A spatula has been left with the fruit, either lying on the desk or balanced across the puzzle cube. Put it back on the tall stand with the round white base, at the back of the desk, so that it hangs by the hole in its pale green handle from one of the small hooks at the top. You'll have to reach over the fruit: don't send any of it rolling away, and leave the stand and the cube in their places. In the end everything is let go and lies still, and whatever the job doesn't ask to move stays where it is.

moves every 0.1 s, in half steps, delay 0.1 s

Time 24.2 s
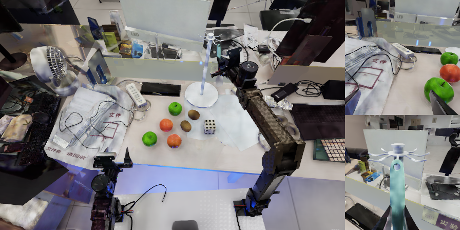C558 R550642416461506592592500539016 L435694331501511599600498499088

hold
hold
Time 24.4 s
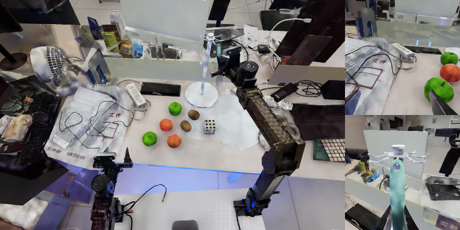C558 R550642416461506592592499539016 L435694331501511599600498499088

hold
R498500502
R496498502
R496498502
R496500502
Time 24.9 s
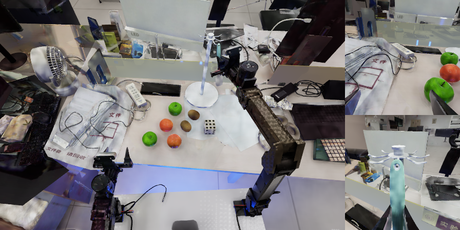C558 R550641416461505592592499539016 L435694331501511599600498499088

R498502506
R496504508
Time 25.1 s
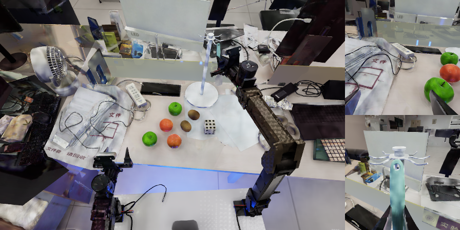C558 R549641416461505592592499539016 L435694331501511599600498499088

R496506508
R496506508
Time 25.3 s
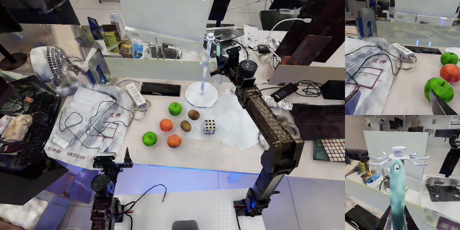C558 R549641417461505592592499539016 L435694331501511599600498499088

R496506508
R496504510
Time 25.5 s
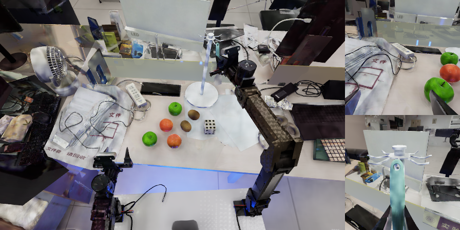C558 R549642418461506592592499539016 L435694331501511599600498499088

R498504506
hold
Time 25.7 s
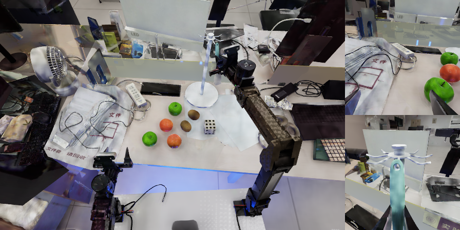C558 R548642418461506592592499539016 L435694331501511599600498499088

hold
hold
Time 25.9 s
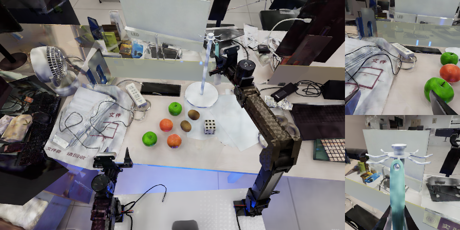C558 R548643418461506592592499539016 L435694331501511599600498499088

R498502504
R498504506504500502490
R495506512510500504490
R495506514514500507490
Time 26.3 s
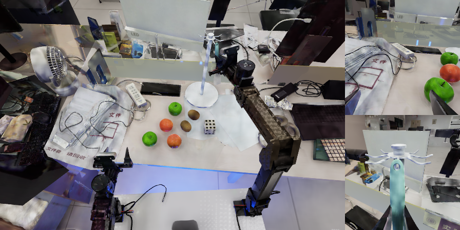C558 R548643419461504592592500539016 L435694331501511599600498499088

R493508516520500509490
R493504516524500509490
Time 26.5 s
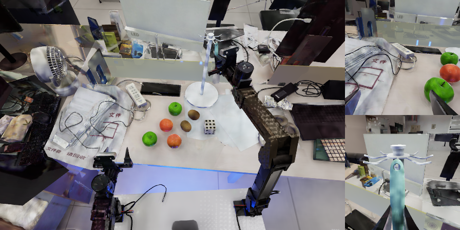C558 R548644421461499592592500539016 L435694331501511599600498499088

R491502516528500511490
R491502518529500513490
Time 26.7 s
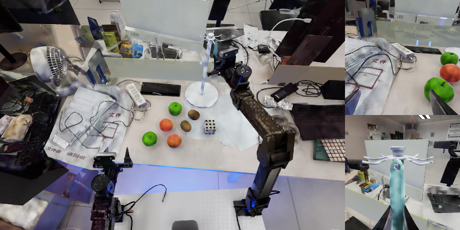C558 R547644422461490592592499539016 L435694331501511599600498499088

R493500516527500513490
R493500514524500511490
